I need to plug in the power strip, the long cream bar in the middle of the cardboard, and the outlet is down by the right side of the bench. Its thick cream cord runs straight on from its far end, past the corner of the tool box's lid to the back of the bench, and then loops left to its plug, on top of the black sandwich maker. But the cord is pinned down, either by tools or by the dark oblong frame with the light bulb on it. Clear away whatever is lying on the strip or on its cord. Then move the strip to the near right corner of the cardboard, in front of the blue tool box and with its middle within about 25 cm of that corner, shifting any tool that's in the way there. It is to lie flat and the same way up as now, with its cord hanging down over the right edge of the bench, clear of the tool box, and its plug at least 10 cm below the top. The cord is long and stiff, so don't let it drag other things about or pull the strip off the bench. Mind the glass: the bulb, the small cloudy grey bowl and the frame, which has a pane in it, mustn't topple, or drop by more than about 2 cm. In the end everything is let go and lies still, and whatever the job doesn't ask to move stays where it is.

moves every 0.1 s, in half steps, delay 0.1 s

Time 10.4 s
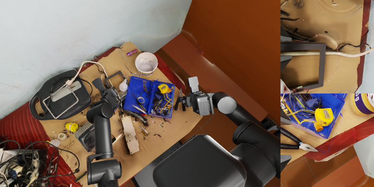C572 R561727320489590543597500524055e634673251 L448748337487581557583477552026e463675227

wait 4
L499504502
L499508502
L499510502
L502506504
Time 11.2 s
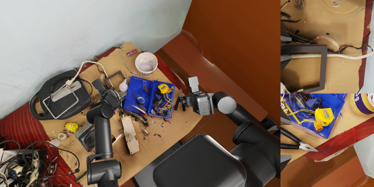C572 R561727320489590543597500524055e634673251 L448750336487582556582478552026e463675227

L502506504e486490504
L500506506e482488506
L489508501
L493508502
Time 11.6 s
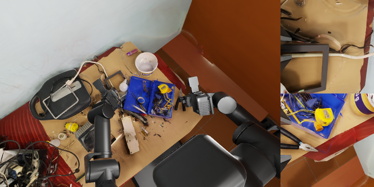C572 R561727320489590543597500524055e634673251 L448751336487581557582477552026e462674228

L497506500500500500474
L500500500500500500474
L500500500500500500484
L500500500500500500484
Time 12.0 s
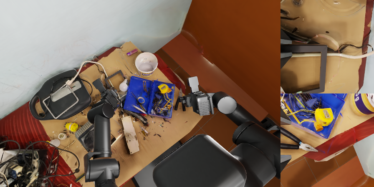C572 R561727320489590543597500524055e634673251 L448751337487581558582476552017e462673228

L500500500500500500484
L497500503
L495500506
L492500509
L491500511
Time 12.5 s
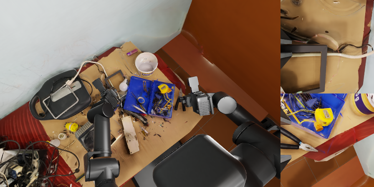C572 R561727320489590543597500524055e634673251 L448751338488581558582476551017e462673229

L492500509
L500500500
L500500500
hold
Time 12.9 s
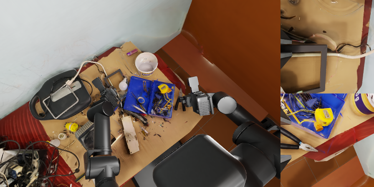C572 R561727320489590543597500524055e634673251 L447751339487581558582476552017e462672231

hold
hold
hold
L499498502
L499496502497500503490
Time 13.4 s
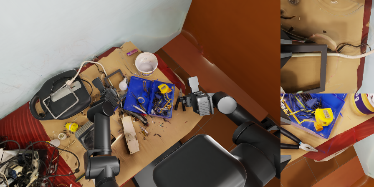C572 R561727320489590543597500524055e634673251 L447751339487581558582476552017e462672231

L497492503496500505490
L495490506498500506490
L494490510
L494492513e490480518
